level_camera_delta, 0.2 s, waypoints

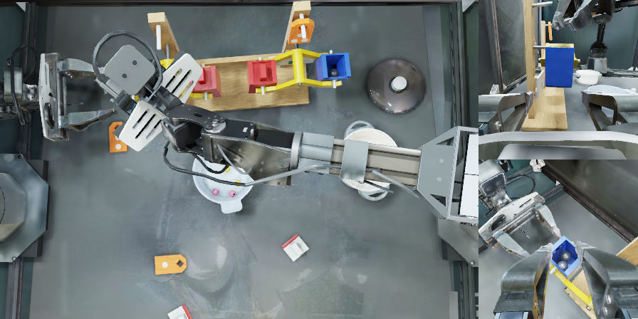R -182 648 201, -68 51 53, 62 0 79, 26. L -239 743 204, 99 -5 9, 9 -3 -100, 59. Camera 857, -1 99 12, 100 1 0

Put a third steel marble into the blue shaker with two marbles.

R500477502501500502501 L500500500500500500501
